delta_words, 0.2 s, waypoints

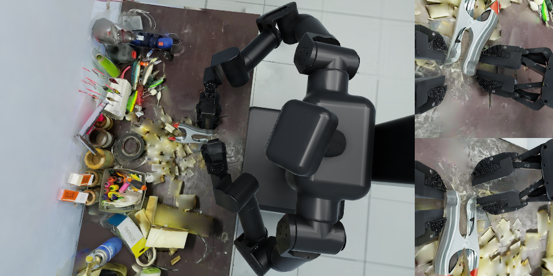R -17 1146 176, -6 81 -58, -100 -1 9, 17. L 3 1146 95, -11 82 57, 98 0 19, 26. Camera 1164, -2 99 11, 100 2 0

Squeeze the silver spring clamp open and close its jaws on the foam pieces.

R right 5 up 7 near 17 tipnear 3 ccw 2 tipright 1 close 1 L right 1 up 12 away 21 tipaway 2 cw 2 close 2
